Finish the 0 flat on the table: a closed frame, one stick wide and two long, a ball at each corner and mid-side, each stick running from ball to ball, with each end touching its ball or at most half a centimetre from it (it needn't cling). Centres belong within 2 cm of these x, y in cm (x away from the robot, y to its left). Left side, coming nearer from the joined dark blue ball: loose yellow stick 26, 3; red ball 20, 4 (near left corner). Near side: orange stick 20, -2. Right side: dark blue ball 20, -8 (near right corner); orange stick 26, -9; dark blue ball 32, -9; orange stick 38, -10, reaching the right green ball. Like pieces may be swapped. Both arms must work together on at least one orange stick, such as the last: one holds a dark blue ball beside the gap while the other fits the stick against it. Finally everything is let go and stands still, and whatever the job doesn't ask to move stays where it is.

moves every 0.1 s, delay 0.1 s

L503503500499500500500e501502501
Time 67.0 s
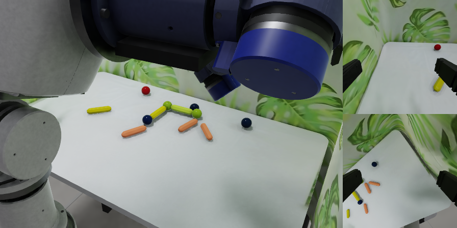C532 R588573433516596524537517409082e517566416 L396617514544535583588500453082e327600375

R501497500 L512510499496501500500e505506507
R502497500 L524518497493502499500e510511512
R501498500 L537526495490504499500e516516518
L549531492487505500500e521520524
L559532487485507501500e526522530
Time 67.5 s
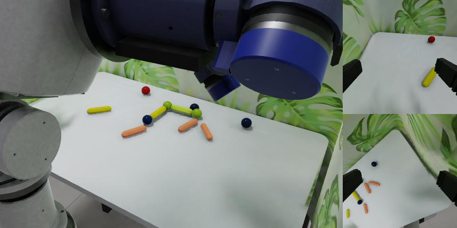C532 R588573433516596524537517409082e517566416 L411629511548547574586492449082e334605382

L566531481485509503500e530522533
L570528476485511505500e533520537
L569524472485513507500e535518540
L565519468486514509500e536515542
L559515465489514511500e536511542
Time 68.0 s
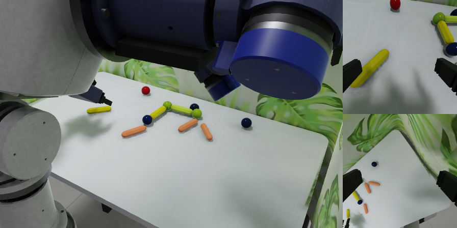C532 R588573433516596524537517409082e517566416 L448645496554572544575483436082e351615401

L551510467491514513500e537507542
L539506470493514514500e536504541
L529502474495513514500e533501538
L520500479497511515500e531498534
L512498484498510514500e527496530
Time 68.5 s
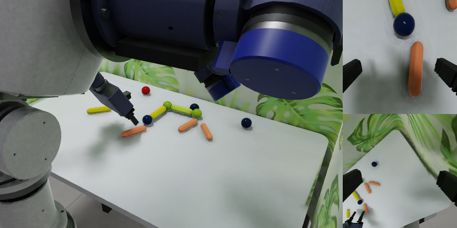C532 R588573433516596524537517409082e517566416 L468649479540589522560492421082e369617420

L507497489499508511500e521496524
L504497494500505509500e515496517
L501498498501503505500e508498511
Le501499504
hold
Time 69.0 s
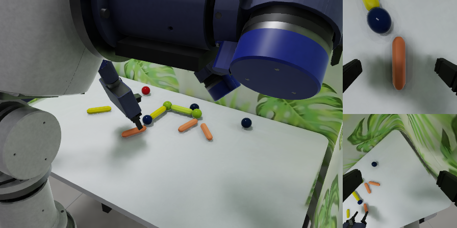C532 R588573433516596525537517409082e517566416 L471647475530594518553499415082e377616428

hold
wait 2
L500510501e498501497
L501528501500499500500e495502491
L500531500e494502490
L500515499e498501496
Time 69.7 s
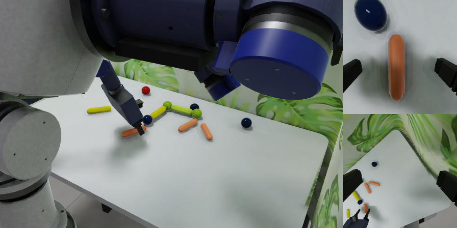C532 R588573433516596525537517409082e517566416 L472656474530594518554499416082e376616427

L500503500
hold
hold
hold
L500500500500499500460
L500500500500499500460
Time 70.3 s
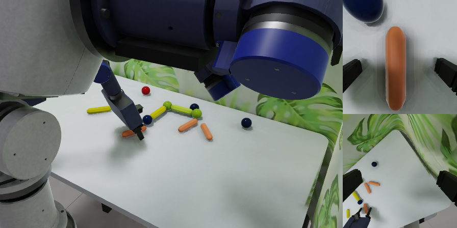C532 R588573433516596525537517409082e517566416 L471657474529594518554499416069e375616426

L500500500500500500460
L500500500500500500460
L500500500500500500474
L500500500500500500489
L500500500500500500492
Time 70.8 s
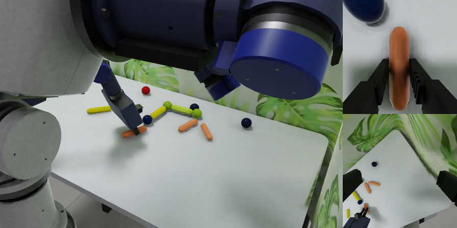C532 R588573433516596525537517409082e517566416 L471657474529594518554499416021e375616426

L500500500500500500492
L500500500500500500492
L500494500
L500488500
L500487500
L500486500
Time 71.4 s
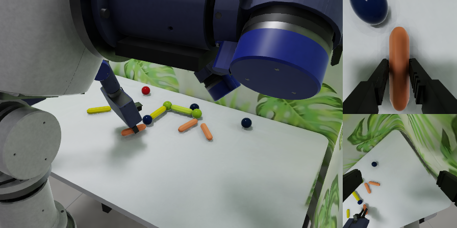C532 R588573433516596525537517409082e517566416 L471654475529594518554500416021e376616426

L500491500
L501497500
hold
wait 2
L500500500500501501490e501500501
L501500497499506501490e502499503
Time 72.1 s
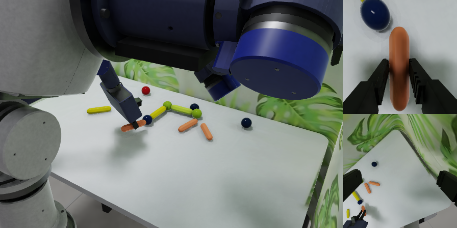C532 R588573433516596525537517409082e517566416 L471651475529594518554500416021e377616427

L504500493499512501490e502499504
L505500491499516502490e503499506
L506499488499519502490e504499508
L507499486500523502490e504499509
L506498485500525501490e504498509
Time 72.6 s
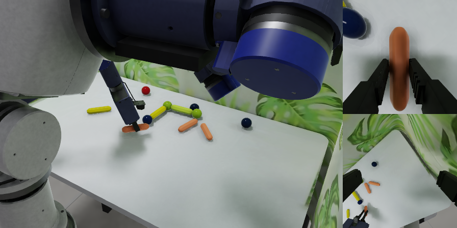C532 R588573433516596525537517409082e517566416 L474651469531595507523499403021e379615430

L506497485499526500490e504498510
L506496484499527500490e505498510
L505496485499525499490e505498510
L505496486499524498490e504498509
L504495488500522498490e504498508
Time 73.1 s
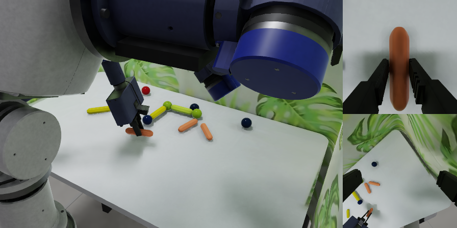C532 R588573433516596525537517409082e517566416 L477649460531594490473499404021e381615434

L502496489500518499490e504498507
L501497492500513499490e503498505
L501498496500507499490e501499503
Le501500502
hold
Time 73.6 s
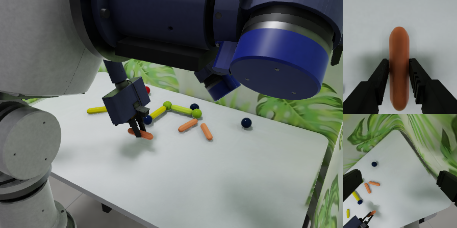C532 R588573433516596525537517409082e517566416 L478647457531594484454500411021e382614436

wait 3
L500509500e498501496
L499526500e494503489
L498528499499499500490e493504488
L498514499e496502494
L500503499
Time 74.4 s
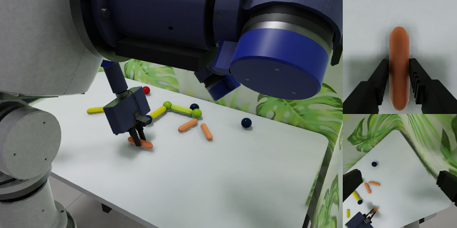C532 R588573433516596525537517409082e517566416 L477656456530594483454499411021e380615434

hold
hold
hold
L500500500500500500533
L500500500500500500533
L500500500500500500522
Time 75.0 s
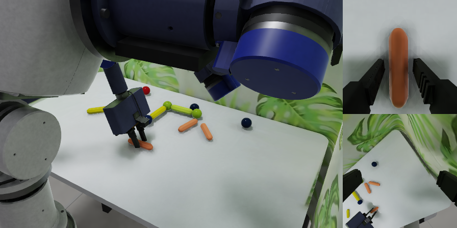C532 R588573433516596525537517409082e517566416 L477656456530594483454499411048e380615434

L500500500500500500505
L500494500
L500488500
L500486500
L500486500
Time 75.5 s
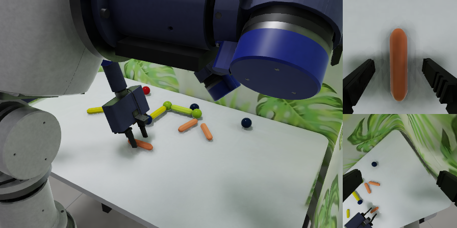C532 R588573433516596525537517409082e517566416 L477653457530594484454499411053e381615434

L500486500
L500486500
L500486500
L500486501
L501491501
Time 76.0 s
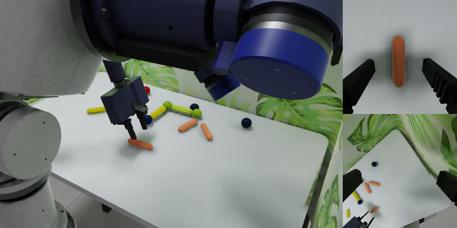C532 R588573433516596525537517409082e517566416 L477645457530594484454499411053e383614435

L501497500
hold
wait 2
L502501513501495500500e501499504
L507505546501484499500e504497513
L511506587502471497500e507494525
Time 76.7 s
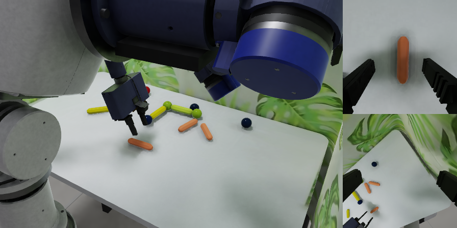C532 R588573433516596525537517409082e517566416 L479645465532594487464500407053e385612439

L509504618503461496500e510491534
L503500632502458494500e512487539
L496495630502459491500e511486539
L490491617502463490500e510485535
L489491590501471492500e509487527
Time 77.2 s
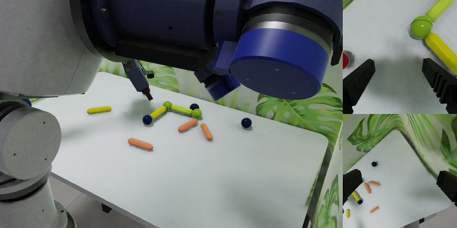C532 R588573433516596525537517409082e517566416 L478645530542589519539501408053e390607455

L493493553500483495500e506491517
L497496520500495498500e502496507
L499499503
hold
hold
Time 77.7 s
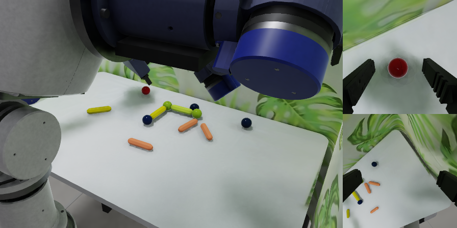C532 R588573433516596525537517409082e517566416 L476644545542587525553499415053e391605461

hold
L500513501e498502497
L500537502e496505493
L500541500e496505493
L499521499e497503496
L499504500
hold
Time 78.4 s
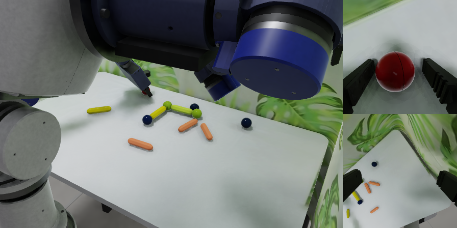C532 R588573433516596525537517409082e517566416 L476657544542587525552499415053e390606459

hold
hold
L500500500500500500473
L500500500500500500473
L500500500500500500485
L500500500500500500492
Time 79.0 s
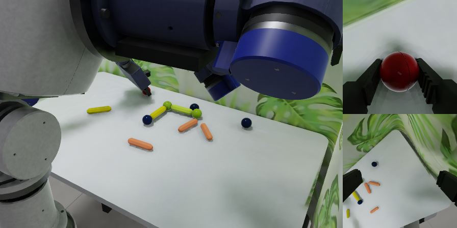C532 R588573433516596525537517409082e517566416 L476657544542587525552499415035e390606459

L500500500500500500492
L500500500500500500492
L501494500
L500488500
L500486500
L500486500
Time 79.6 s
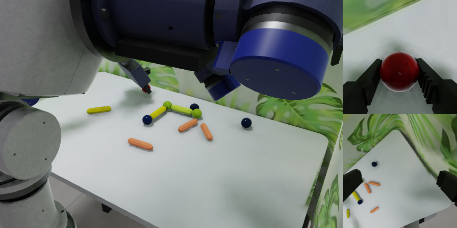C532 R588573433516596525537517409082e517566416 L476653545542587525552499415035e391606459

L500491500
L500497501
hold
hold
hold
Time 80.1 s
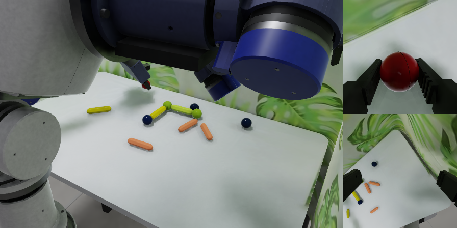C532 R588573433516596525537517409082e517566416 L476650545542587526552500415035e390606458

hold
L500501494500501500490e498503496
L498504478500506501490e494508487
L495508457500512502490e488514477
L492509438500517503490e482518467
L489509423499521503490e479519459
L487506412499523501490e476518454
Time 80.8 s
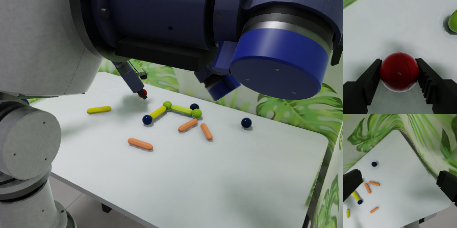C532 R588573433516596525537517409082e517566416 L473653520544588515529501404035e384612446

L484501407499525500490e474515451
L482496406498525500490e475511451
L482492414498522499490e477507455
L482490427498519498490e479504460
L485490444498515498490e484502469
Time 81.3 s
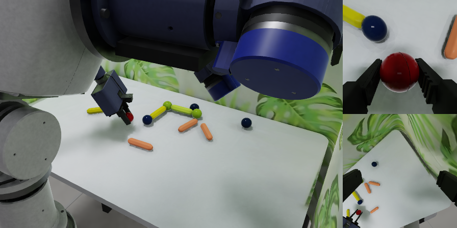C532 R588573433516596525537517409082e517566416 L464649474548588493485500401035e373617424

L491494467499509498490e490500481
L497498488e495500493
L499500497
hold
hold
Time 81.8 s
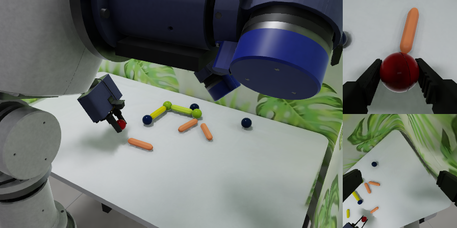C532 R588573433516596525537517409082e517566416 L462647465549587488477499403035e369618417

hold
L501510499e498500496
L502527497e495500490
L500530496e494500489
L499515497e497500494
L500503499
hold
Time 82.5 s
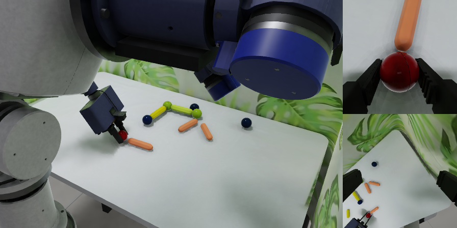C532 R588573433516596525537517409082e517566416 L463656463548587488477499403035e368618414

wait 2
L501500501
L503500500
L504500500
L504500501
L504500501
L502500500
hold
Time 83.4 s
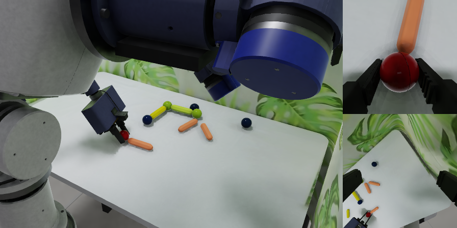C532 R588573433516596525537517409082e517566416 L464656464548587488477499403035e369617414

hold
hold
L501500500500500500514
L500500500500500500513
L500500500500500500506
hold
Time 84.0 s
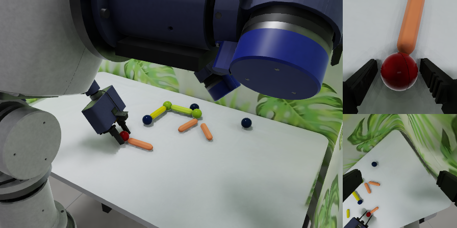C532 R588573433516596525537517409082e517566416 L464656464548587488477499403047e369617415

L500494500
L500488500
L500486501
L500486500
L501486500
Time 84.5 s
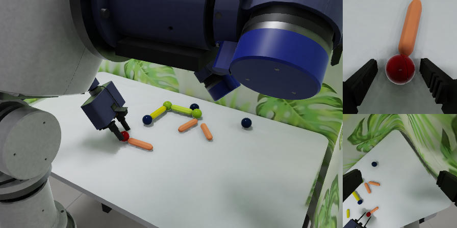C532 R588573433516596525537517409082e517566416 L464651464548587488477499403047e370617415

L500486500
L500486500
L501489500
L501495500
hold
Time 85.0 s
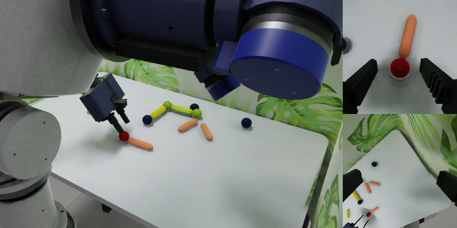C532 R588573433516596525537517409082e517566416 L464645464549587488477499403047e373617418

hold
hold
L492506515500496505500e504500510
L471516552500487518500e513499534
L449517587501477529500e523495559
L438504600501471532500e526489569
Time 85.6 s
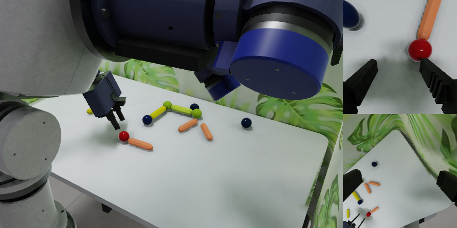C532 R588573433516596525537517409082e517566416 L453651483527596495497495400047e377616428

L441487587501471527500e525484564
L462483555501480517500e516486543
L487491521500493506500e507494518
L498497504
hold
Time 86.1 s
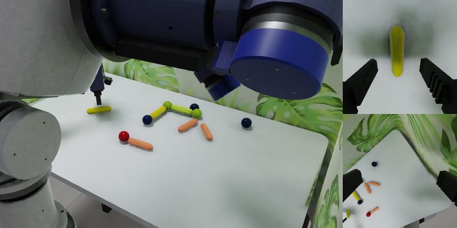C532 R588573433516596525537517409082e517566416 L435647509501600499528499404047e385612448

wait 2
L500512501e498502496
L499533502e494505490
L498536501e493505488
L498518500e497503494
L499504500
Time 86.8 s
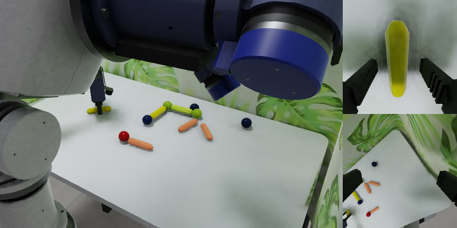C532 R588573433516596525537517409082e517566416 L434658509500600498528499404047e383613446

hold
hold
hold
L500500500500500500466
L500500500500500500466
L500500500500500500479
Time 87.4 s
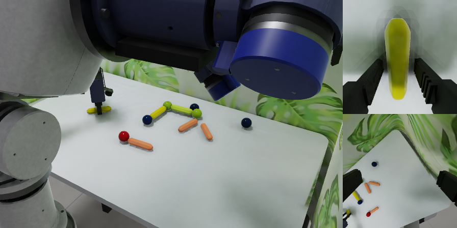C532 R588573433516596525537517409082e517566416 L435658509500600499527499404021e383613445

L500500500500500500492
L500500500500500500492
L500500500500500500492
L500494500
L500488500
L500486499
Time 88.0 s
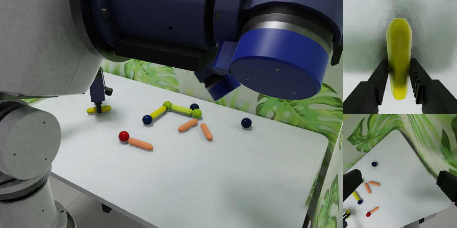C532 R588573433516596525537517409082e517566416 L434656509500600499528499404021e383613446

L500486500
L500491500
L501497500
hold
hold
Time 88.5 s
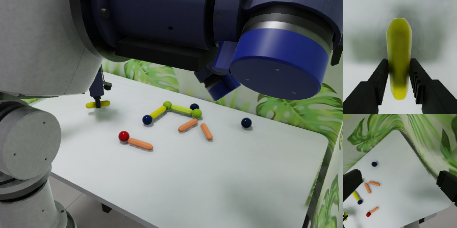C532 R588573433516596525537517409082e517566416 L434652509500600499528499404021e384612447

hold
L501499500e500500500
L506498499501498500490e501499501
L512497496501496499490e502499502
L517496494500495499490e503498504
L522494492500493499490e504497506
L526493490501492498490e504496506
L528493488501492498490e505496506
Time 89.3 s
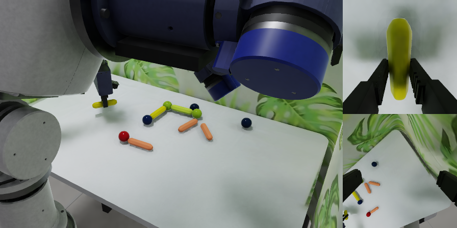C532 R588573433516596525537517409082e517566416 L444649505502600500539499408021e386611449

L529493485500491499490e506495508
L529493482500490499490e506494508
L529494480500489499490e506494508
L528495479499489499490e507494508
L526495478499489499490e507494508
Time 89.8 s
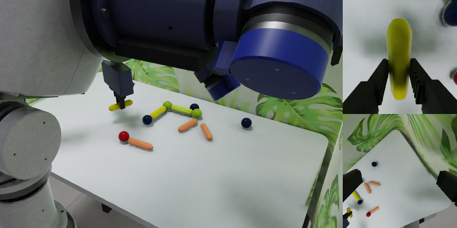C532 R588573433516596525537517409082e517566416 L460646496504600500558498418021e389608453

L524497477499488500490e507494508
L522499475499489501490e507494507
L518499477500489501490e507494507
L515500478500490501490e506494506
L512501479499491502490e506494506
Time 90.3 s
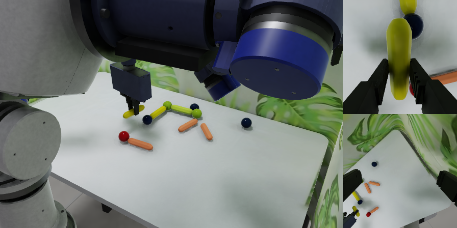C532 R588573433516596525537517409082e517566416 L471645483504600500575497434021e393605457

L510502482499491502490e506495505
L508502485500492501490e504496504
L506501487500494501490e503497503
L503501491500496501490e503497502
L502501495e502498502
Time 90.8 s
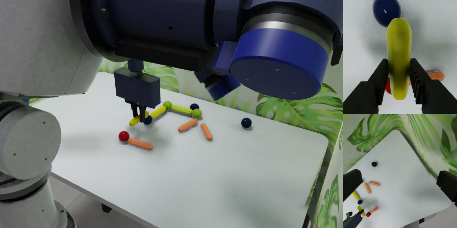C532 R588573433516596525537517409082e517566416 L475646475501600499583499444021e395603458

L501501498e501499501
hold
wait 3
L499511501e498503496
L497532503e493508488
L496536502500502501490e492509486
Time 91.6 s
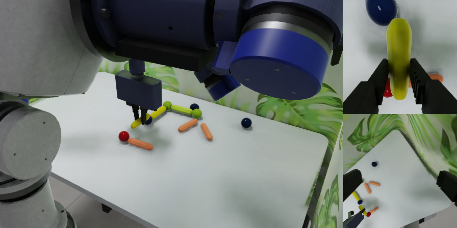C532 R588573433516596525537517409082e517566416 L476652475501600500583499444021e394603458

L497518500e497504493
L499503499
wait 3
L499501501
L498503502
L498503501
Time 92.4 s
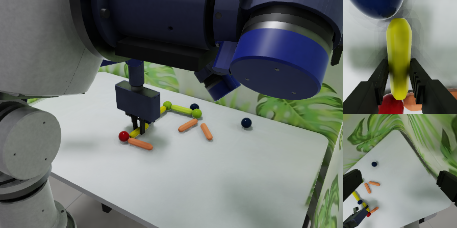C532 R588573433516596525537517409082e517566416 L475657475500600500582500443021e393605455

L497501501
L496500502
L497500502
L498500501
hold
